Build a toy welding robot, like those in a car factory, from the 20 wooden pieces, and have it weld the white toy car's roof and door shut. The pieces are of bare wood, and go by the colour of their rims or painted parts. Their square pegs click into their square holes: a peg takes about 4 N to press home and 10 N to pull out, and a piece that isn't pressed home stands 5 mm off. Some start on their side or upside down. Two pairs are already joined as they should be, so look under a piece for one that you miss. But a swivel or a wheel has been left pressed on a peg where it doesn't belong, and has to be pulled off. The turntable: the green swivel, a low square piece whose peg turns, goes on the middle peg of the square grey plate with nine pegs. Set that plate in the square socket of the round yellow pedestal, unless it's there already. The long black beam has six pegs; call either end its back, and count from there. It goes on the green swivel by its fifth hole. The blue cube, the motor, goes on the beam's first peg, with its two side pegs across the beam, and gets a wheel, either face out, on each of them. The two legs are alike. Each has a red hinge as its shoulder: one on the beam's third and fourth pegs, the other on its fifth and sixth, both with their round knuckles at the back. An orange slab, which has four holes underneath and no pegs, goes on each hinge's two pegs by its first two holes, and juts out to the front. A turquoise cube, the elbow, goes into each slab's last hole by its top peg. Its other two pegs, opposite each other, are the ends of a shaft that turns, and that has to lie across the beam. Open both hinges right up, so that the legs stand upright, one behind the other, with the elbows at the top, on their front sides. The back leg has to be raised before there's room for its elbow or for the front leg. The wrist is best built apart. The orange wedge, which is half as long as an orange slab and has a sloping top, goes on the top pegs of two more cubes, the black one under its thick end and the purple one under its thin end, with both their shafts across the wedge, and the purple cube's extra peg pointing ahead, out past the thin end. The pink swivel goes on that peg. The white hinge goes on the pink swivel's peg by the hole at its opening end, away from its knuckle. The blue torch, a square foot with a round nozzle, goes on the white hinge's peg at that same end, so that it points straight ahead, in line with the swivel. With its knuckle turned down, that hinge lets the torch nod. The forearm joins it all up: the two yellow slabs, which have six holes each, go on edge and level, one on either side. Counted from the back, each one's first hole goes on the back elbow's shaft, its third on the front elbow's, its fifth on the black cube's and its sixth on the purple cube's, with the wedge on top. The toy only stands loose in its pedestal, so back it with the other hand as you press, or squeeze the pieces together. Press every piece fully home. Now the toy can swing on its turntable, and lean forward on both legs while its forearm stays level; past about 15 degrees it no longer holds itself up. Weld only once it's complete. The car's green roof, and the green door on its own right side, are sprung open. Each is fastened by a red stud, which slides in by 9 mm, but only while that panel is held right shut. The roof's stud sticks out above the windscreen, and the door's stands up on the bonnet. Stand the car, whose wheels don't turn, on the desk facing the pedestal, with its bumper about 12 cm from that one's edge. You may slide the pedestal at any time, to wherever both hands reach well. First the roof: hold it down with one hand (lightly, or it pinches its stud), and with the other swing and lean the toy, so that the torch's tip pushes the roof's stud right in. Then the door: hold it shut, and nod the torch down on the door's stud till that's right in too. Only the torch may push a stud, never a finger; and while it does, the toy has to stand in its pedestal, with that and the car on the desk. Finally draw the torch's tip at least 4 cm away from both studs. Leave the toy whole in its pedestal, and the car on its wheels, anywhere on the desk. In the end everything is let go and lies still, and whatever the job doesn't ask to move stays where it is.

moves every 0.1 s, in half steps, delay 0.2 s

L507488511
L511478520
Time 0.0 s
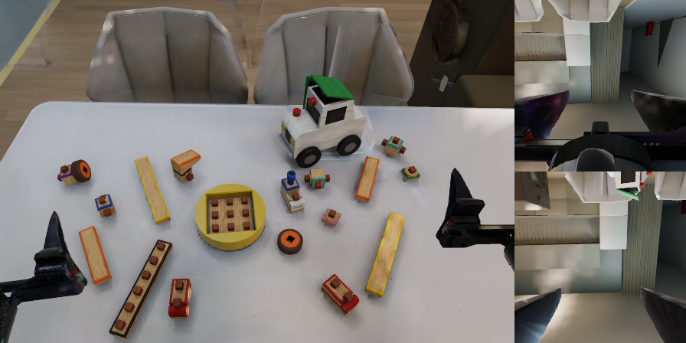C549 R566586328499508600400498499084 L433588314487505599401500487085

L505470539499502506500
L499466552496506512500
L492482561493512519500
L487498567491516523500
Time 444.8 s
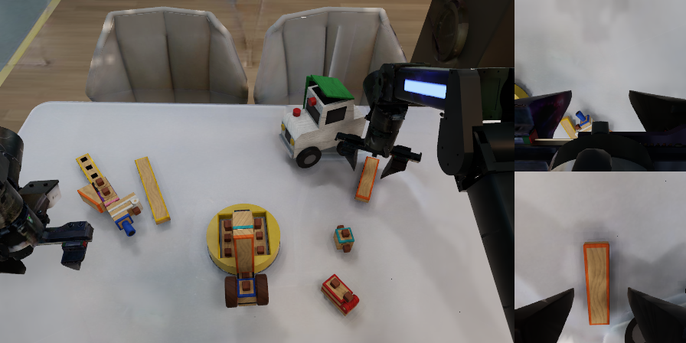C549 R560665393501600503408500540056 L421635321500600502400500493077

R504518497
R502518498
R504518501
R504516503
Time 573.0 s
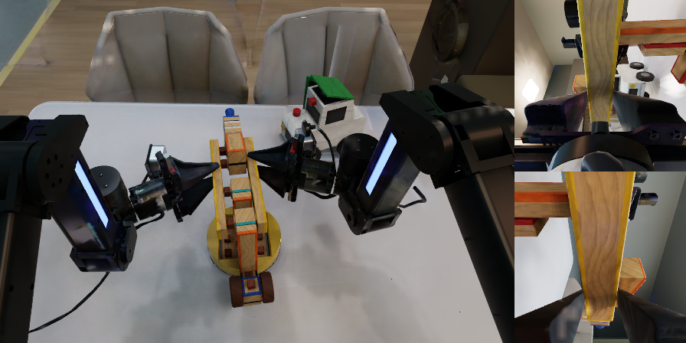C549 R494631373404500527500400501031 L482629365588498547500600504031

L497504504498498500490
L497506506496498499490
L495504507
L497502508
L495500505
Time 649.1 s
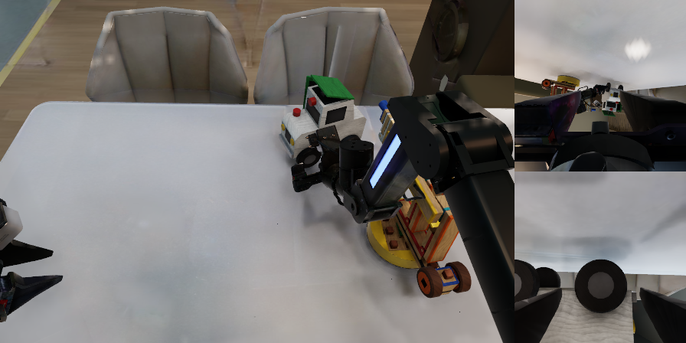C549 R530667406470549582406500466083 L423634322569561540443513581051

R496510514
R496508512
R497504508498504502460
R497502504498504502460
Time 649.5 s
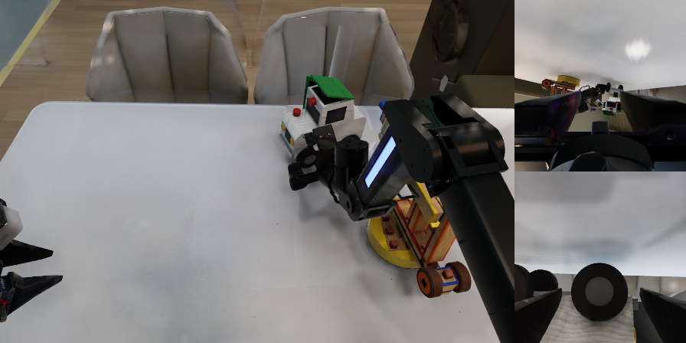C549 R529669408470549582406500466083 L423634322569561540443513581051

R498502500500502500460
R500502500500502500460
R498502500500502500460
R498502500500502500460
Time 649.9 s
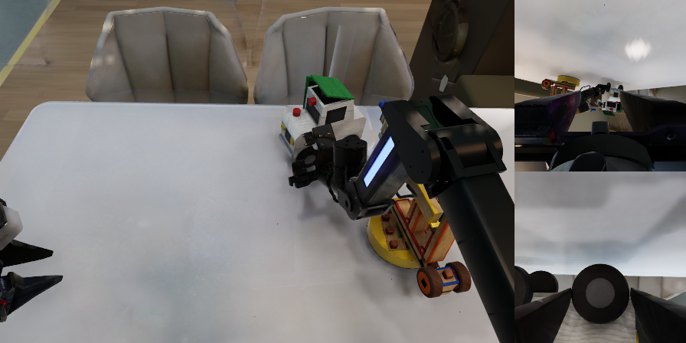C549 R529669408471549582406499467062 L423634322569561540443513581051

hold
hold
hold
hold
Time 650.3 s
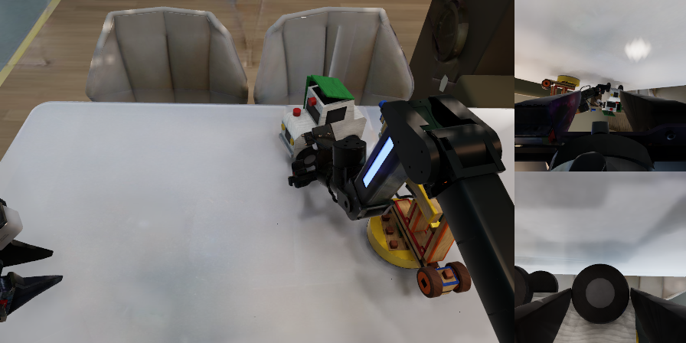C549 R529669408471549582405499468062 L423634322569561540443513581051

R491500493
R484500486
R466500469500490500490
R450500453498482500490
R437500441498470500490
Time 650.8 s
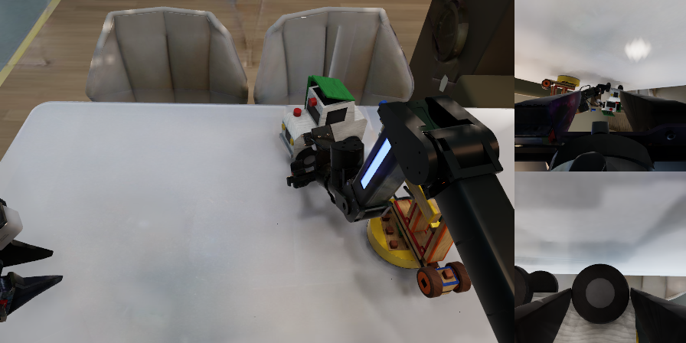C549 R529669408473548583405500470062 L423634322569561540443513581051

R428500434498462500490
R428500432498452500490
R430500432498448500490
R436500435498444502490
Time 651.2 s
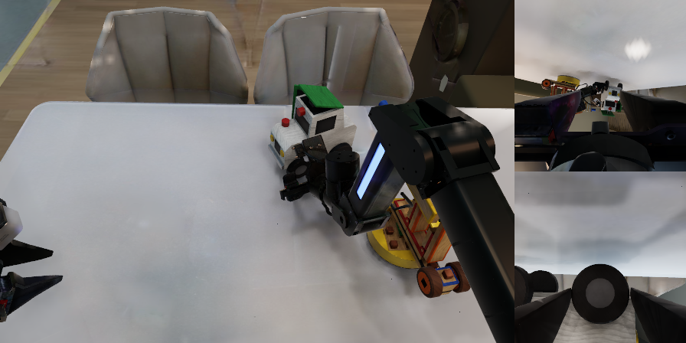C549 R522669399465549580408500460062 L423634322569561540443513581051

R442500438498444502490
R449500441498444502490
R457500444498444500490
R461500446498446500490
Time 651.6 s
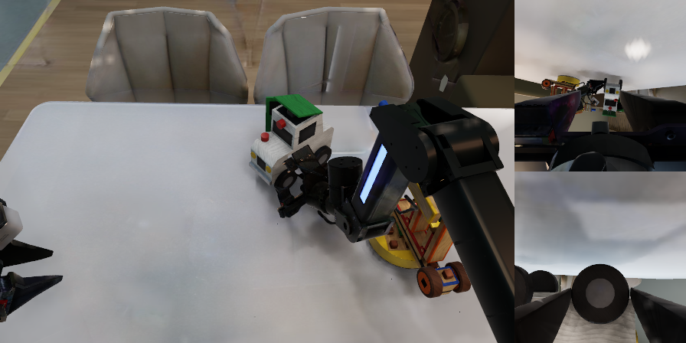C549 R514669391446549568422501437062 L423634322569561540443513581051

R463502447496446499490
R464500449496444501490
R466500449496444501490
R468500449496444503490
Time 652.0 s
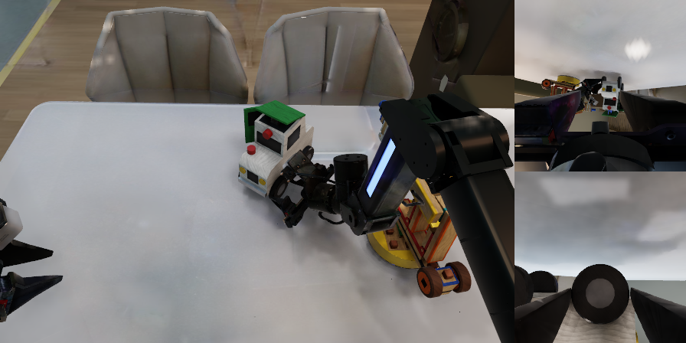C549 R511669386432549555438502422062 L423634322569561540443513581051

R470502450496446503490
R472502452496446503490
R474500454496448503490
R476502456496448503490
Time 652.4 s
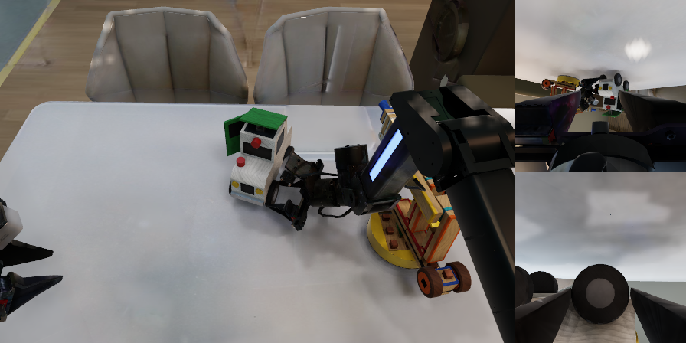C549 R507669382420550534462502407062 L423634322569561540443513581051

R478502457496448503490
R481502459496452503490
R483504459494454503490
R485504462494464503490
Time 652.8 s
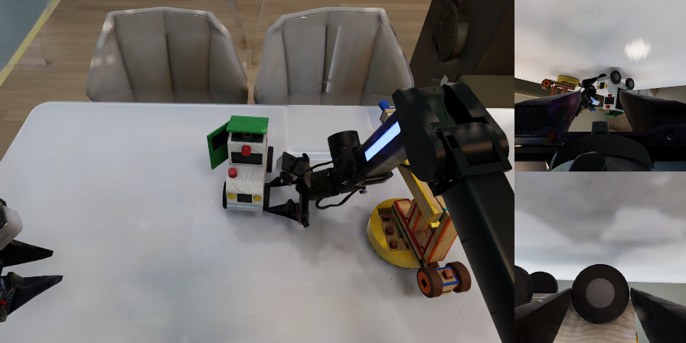C549 R503669380414551508492503400062 L423634322569561540443513581051

R487504462492472503490
R490504466492482503490
R492504469492488501490
R492504473494494501490
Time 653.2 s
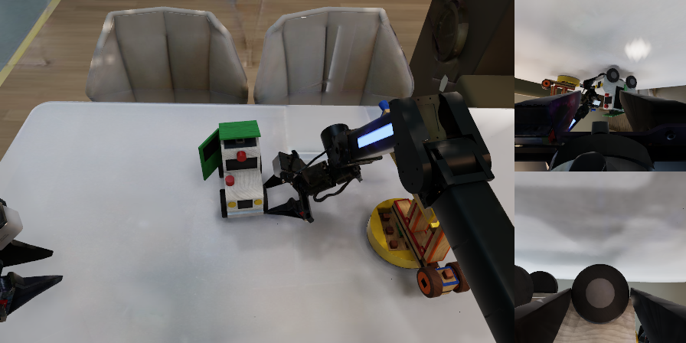C549 R502669378414550492511503401062 L423634322569561540443513581051

R493504475494496501490
R493504477494496501490
R493504477492496501490
R495504479494496501490
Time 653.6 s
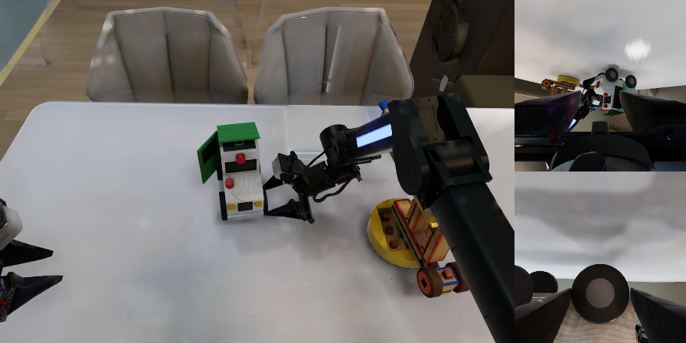C549 R502669377414550490513503401062 L423634322569561540443513581051

R498502488
R499504494
R499504494
R499502494
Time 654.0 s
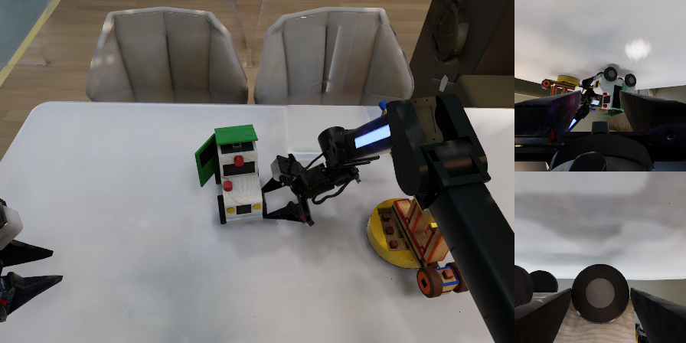C549 R501669376414549488514501401062 L423634322569561540443513581051

R499502496
R500502498
hold
hold
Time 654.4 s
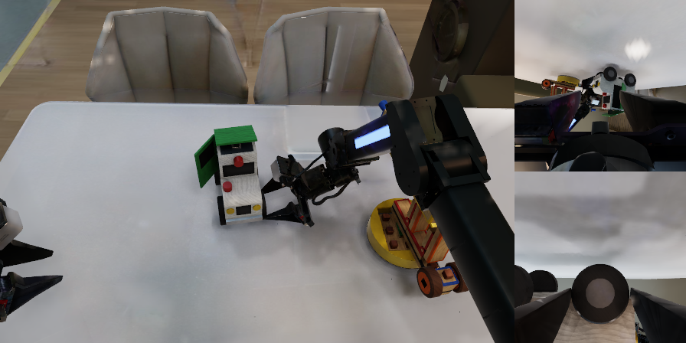C549 R501669375414549488514500401062 L423634322569561540443513581051

R500502500498500498522
R500502500498500498522
R502502500500500498518
R508488517506504503500
R507486521506504503500
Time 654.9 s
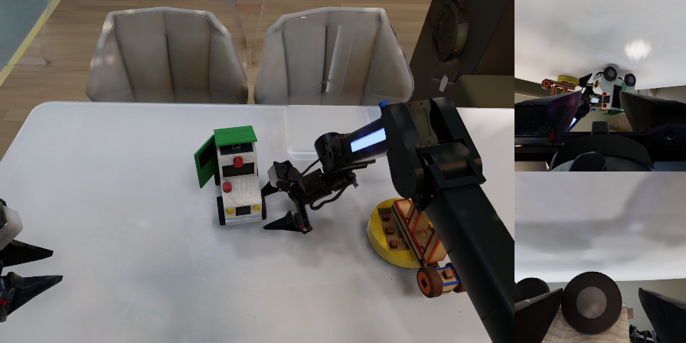C549 R500671372415550485516497401081 L423634322569561540443513581051

R504484519506502503500
R500486514
R513484508
R527480506
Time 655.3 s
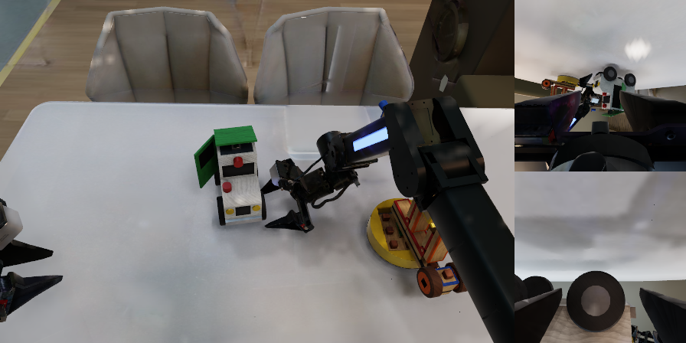C549 R501671374414550486515499401082 L423634322569561540443513581051

R531466496
R522456485
R504460482498506500500
R496470483498514500500
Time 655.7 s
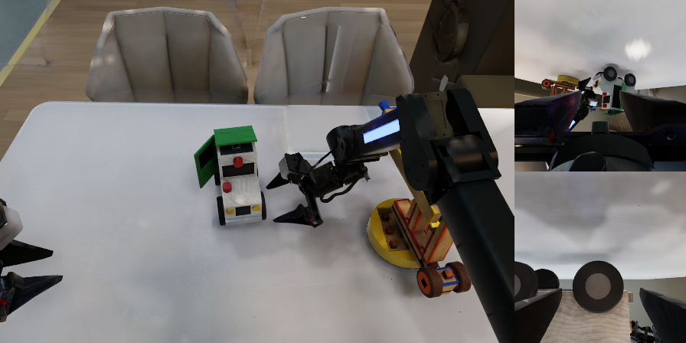C549 R505666374414550487514499401082 L423634322569561540443513581051

R493480491496526497500
R490486497497534494500
R492486503497540492500
R491484507497542492500
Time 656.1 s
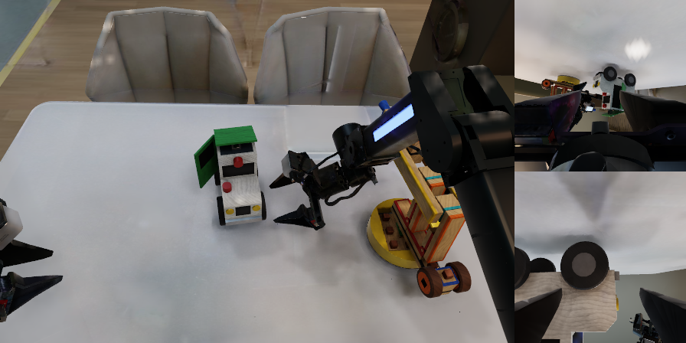C549 R506660370414551495504496400082 L423634322569561540443513581051

R491484507497544494500
R491484507497544494500
R491484505495544493500
R493482507497544494500
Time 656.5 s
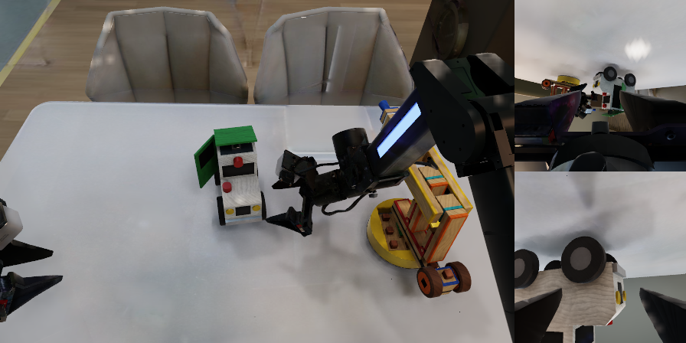C549 R504658368418556514479493403082 L423634322569561540443513581051

R491484505497544494500
R494484503497544492500
R494482503497546492500
R493480505497546494500
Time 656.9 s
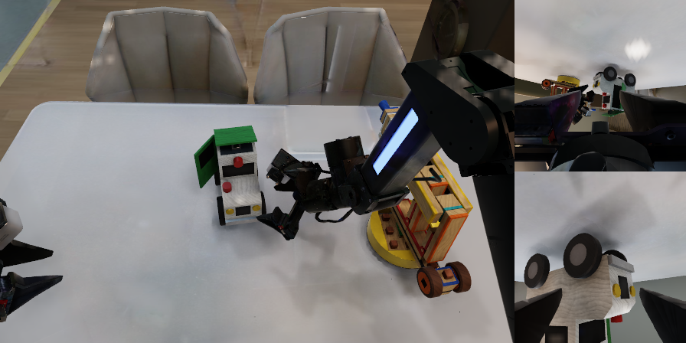C549 R503656367426561529457491410082 L423634322569561540443513581051

R494482503497546494500
R496482501497546494500
R496482501497546494500
R496482501497546494500
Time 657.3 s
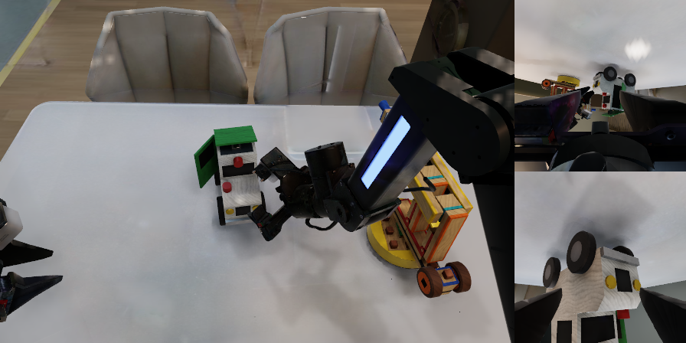C549 R501653366440567545435492425082 L423634322569561540443513581051

R498484498497546494500
R499488496495546493500
R499488496495546493500
R498486498497546494500
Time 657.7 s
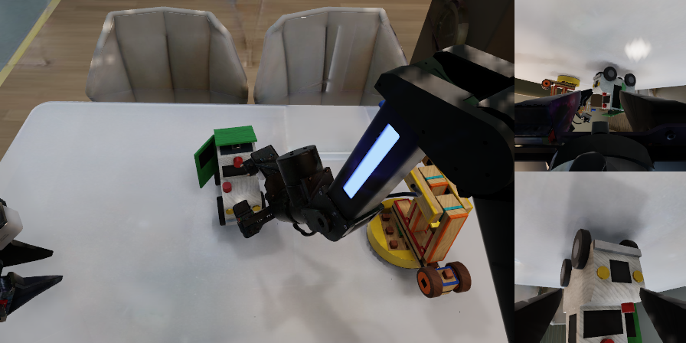C549 R499650364459571557415493447082 L423634322569561540443513581051

R498484498497546492500
R500486498497544492500
R495482493499534494500
R489480488501526496500
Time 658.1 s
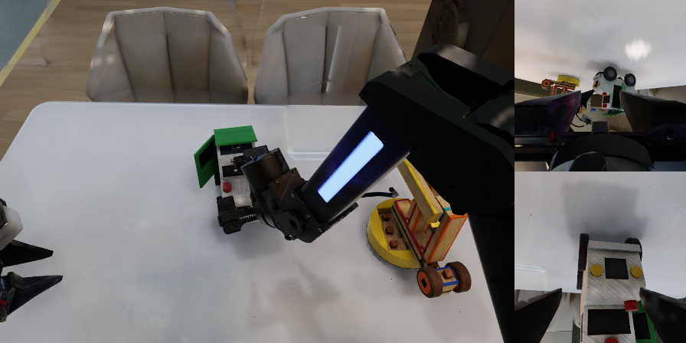C549 R498649362478576562404497471082 L423634322569561540443513581051

R481484493502516498500
R480490499502510498500
R485496504504506499500
R495506507
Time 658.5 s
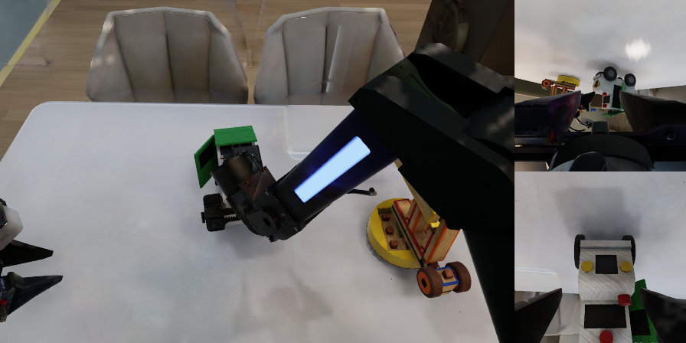C549 R494646360487577562402498483082 L423634322569561540443513581051

R500510512
R502510516
R502510518
R502508518
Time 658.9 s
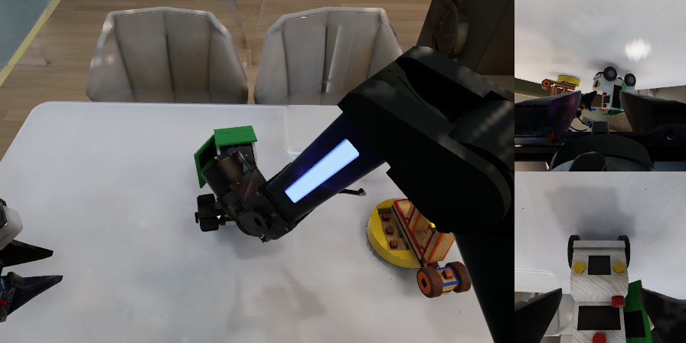C549 R492647360488577562401498483082 L423634322569561540443513581051

R502502514
R503500510
R501498508
R501498508
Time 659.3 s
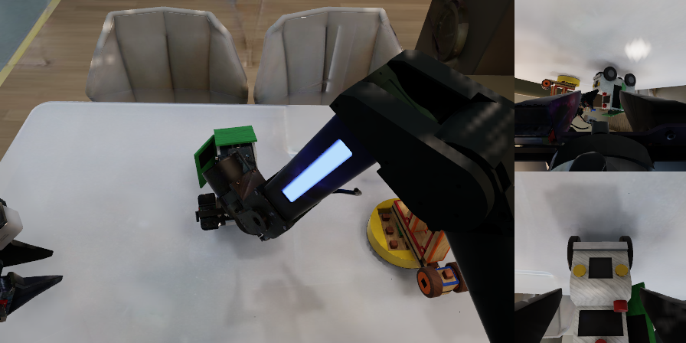C549 R492649361489577562401498484082 L423634322569561540443513581051

R501498508
R501498508
R503498506
R501498504
hold
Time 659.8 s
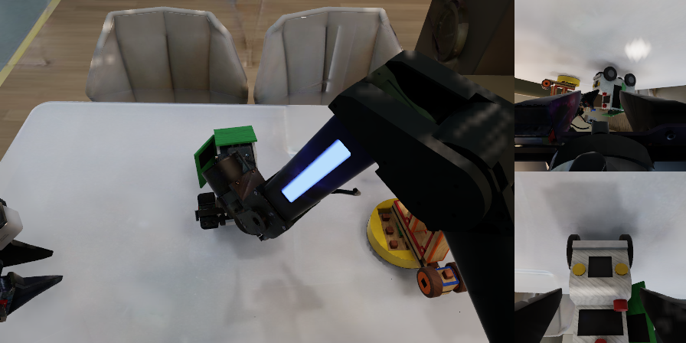C549 R492649362489577563401498485082 L423634322569561540443513581051

hold
hold
hold
R501512508
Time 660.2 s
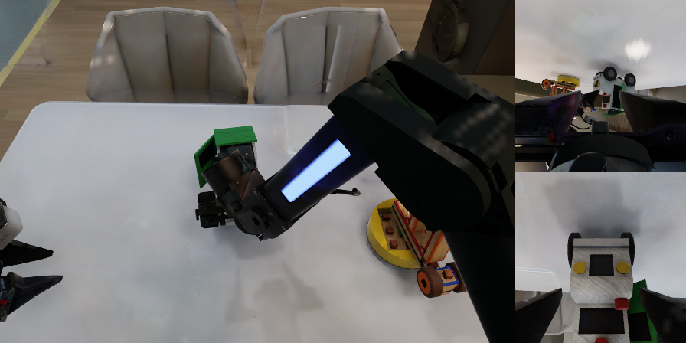C549 R492649362489576564401499485082 L423634322569561540443513581051

R500522516
R500518512
R496512512
R494514513
R496516512
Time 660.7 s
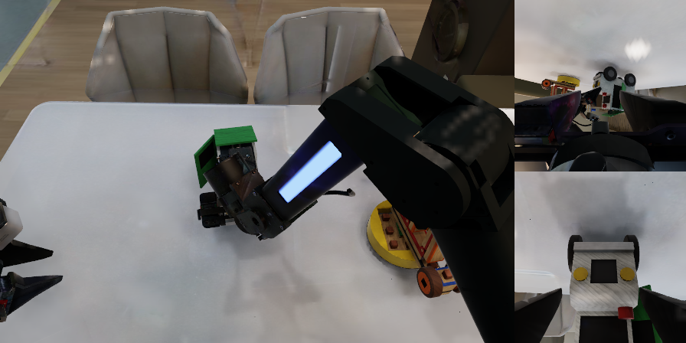C549 R493652364490576564401500485082 L423634322569561540443513581051

R497514510
R495512509
R495512509
R495512507
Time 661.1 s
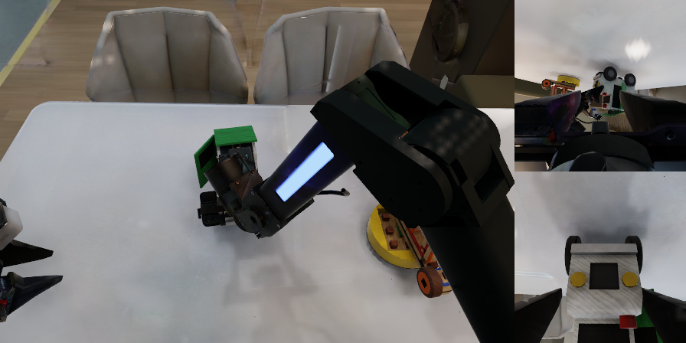C549 R492654367490576564401500486082 L423634322569561540443513581051

R497510506
R498506502498498502460
R496502499498498502460
R502502500500500500460
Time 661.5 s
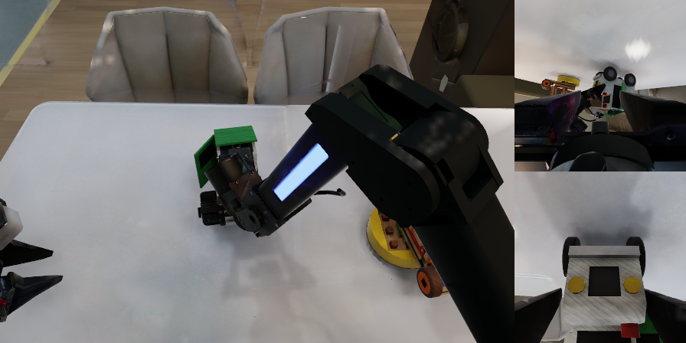C549 R492656369490576564401499485078 L423634322569561540443513581051

R502502500500500500460
R502500500500500500460
hold
hold
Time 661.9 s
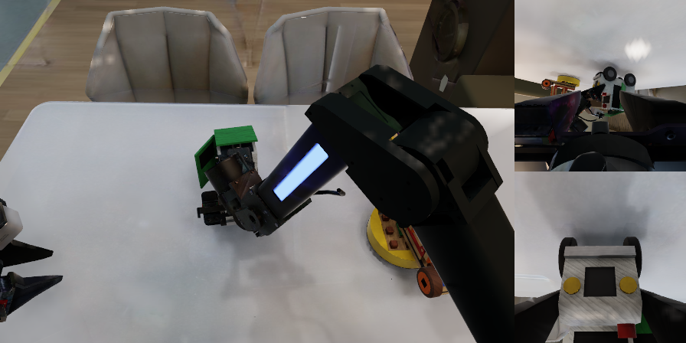C549 R491656369489576564401499485074 L423634322569561540443513581051

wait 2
R506500499500494500490
R512500498500488500490
R523500493500478500490
R533498492500470498490
R542500491501464496490
R545500494501464494490
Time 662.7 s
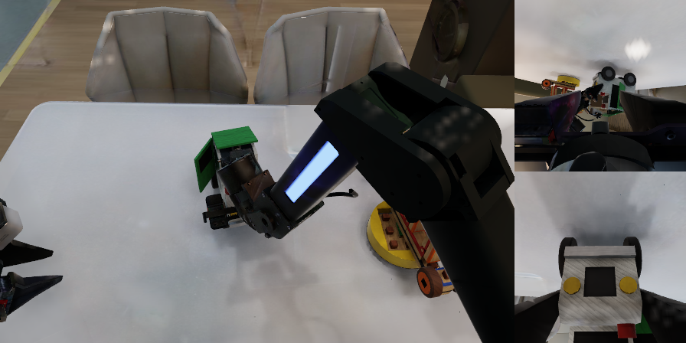C549 R492656368482576563403498476074 L423634322569561540443513581051

R547500498503464494490
R546500500503464494490
R546500502503464494490
R548500502503464492490
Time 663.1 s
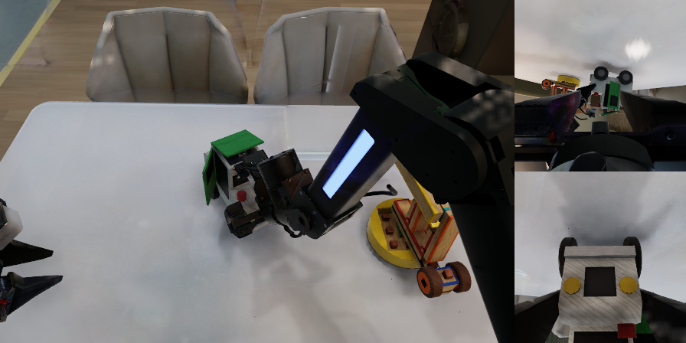C549 R499656365464576555414497449074 L423634322569561540443513581051

R546500504503464492490
R542500504503462494490
R540500503501462496490
R538500505501462494490
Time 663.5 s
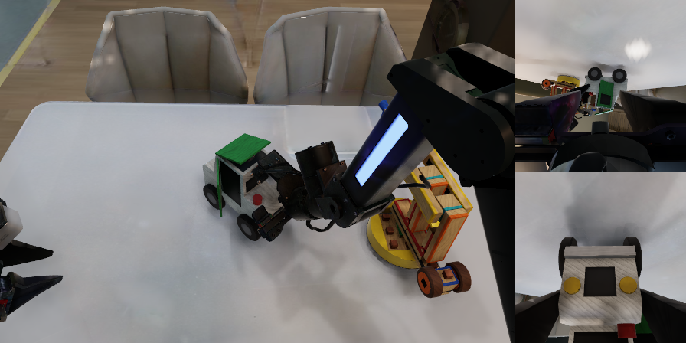C549 R505656365452575545430498428074 L423634322569561540443513581051

R536500505501462494490
R532500504503462496490
R518500500500474498490
R510500497500472498490
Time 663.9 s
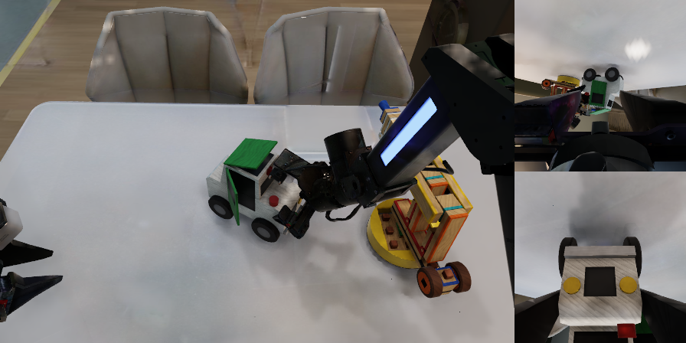C549 R513656367444576532449499414074 L423634322569561540443513581051

R508500497500470500490
R509500491498470500490
R509500491498470500490
R509502491498470500490
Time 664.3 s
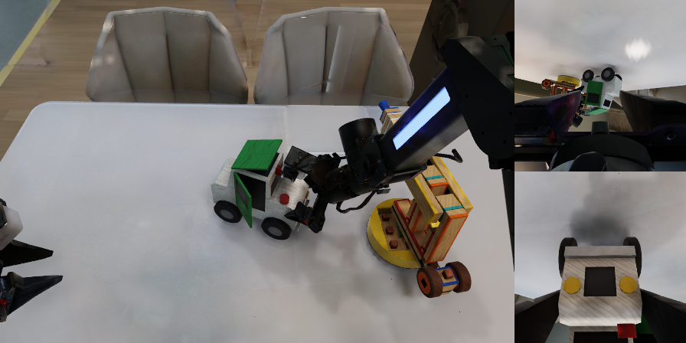C549 R516656368441576526461500408074 L423634322569561540443513581051

R507502491498470502490
R506502489498476502490
R506502489496480499490
R502502488496488499490
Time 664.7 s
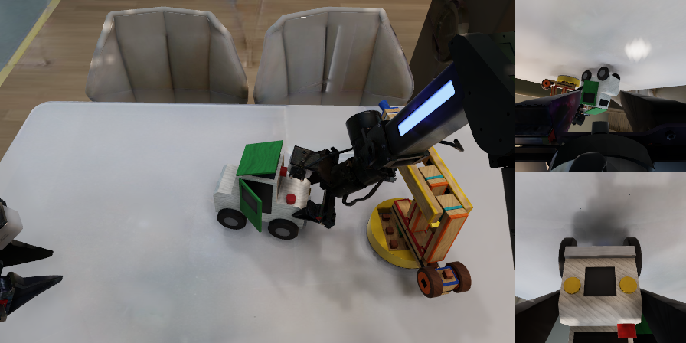C549 R518656369437576516476501403074 L423634322569561540443513581051

R500502488496494499490
R499502490
R499502490
R499502490
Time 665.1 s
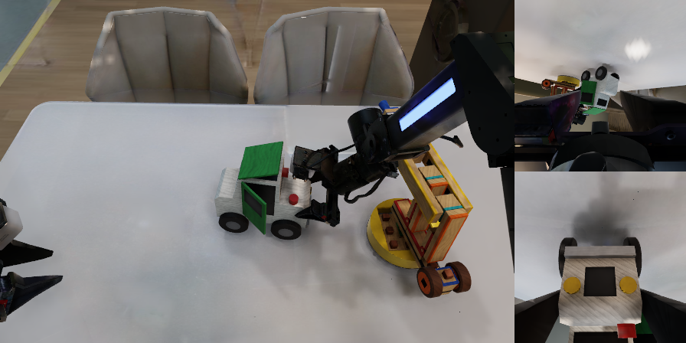C549 R519656369436576512483501401074 L423634322569561540443513581051

R497502490
R497502490
R497502492
R499502492
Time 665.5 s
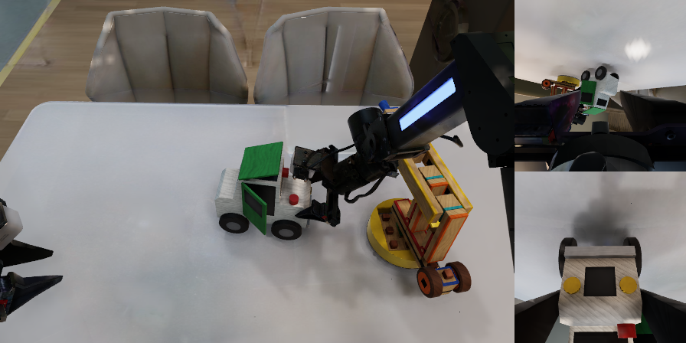C549 R519656369437576511484501401074 L423634322569561540443513581051

R497502492
R497502494
R497502494
R497502494
R497502496
R497502496
R499500496
R497500496
R497500496
R499500496
R499500496
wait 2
R498500498500498502514
R498500498500498502510
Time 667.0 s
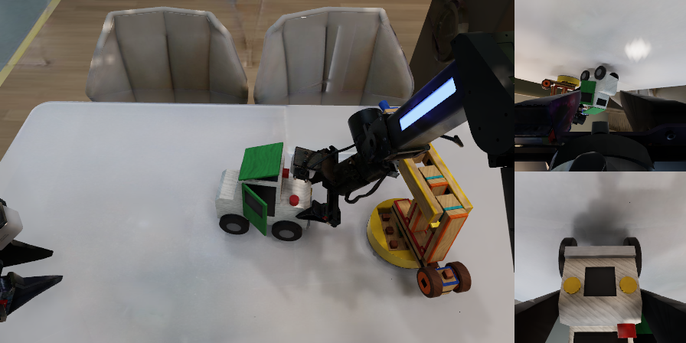C549 R519656368437577511484500401074 L423634322569561540443513581051

R498500500500500500508
R500494514506502499500
R502494516508500499500
R502494516506500499500
